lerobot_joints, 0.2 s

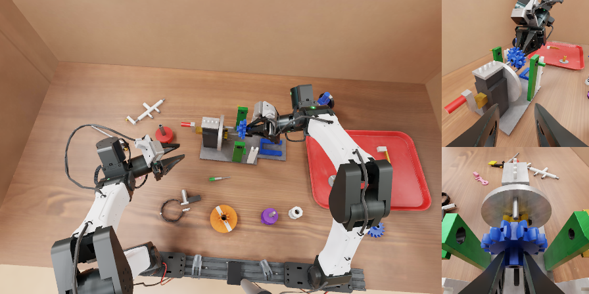R joints 11 121 92 -41 -57 -64, 422 -23 143, 3 86 -50, 100 -5 -3, 18. L joints 20 80 32 6 76 39, 309 191 181, 51 -85 -14, -86 -51 1, 36. Camera 36 57 868, 40 1 -92, 7 -100 2
{"right_j1.pos": 11.4, "right_j2.pos": 120.8, "right_j3.pos": 92.4, "right_j4.pos": -41.1, "right_j5.pos": -57.5, "right_j6.pos": -64.2, "right_grip.pos": 19, "left_j1.pos": 19.6, "left_j2.pos": 79.5, "left_j3.pos": 32.5, "left_j4.pos": 6.5, "left_j5.pos": 76.4, "left_j6.pos": 39.5, "left_grip.pos": 38}

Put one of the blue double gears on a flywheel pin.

{"right_j1.pos": 11.5, "right_j2.pos": 121.2, "right_j3.pos": 93.2, "right_j4.pos": -41.5, "right_j5.pos": -57.6, "right_j6.pos": -63.9, "right_grip.pos": 3, "left_j1.pos": 19.6, "left_j2.pos": 79.5, "left_j3.pos": 32.5, "left_j4.pos": 6.5, "left_j5.pos": 76.4, "left_j6.pos": 39.5, "left_grip.pos": 39}
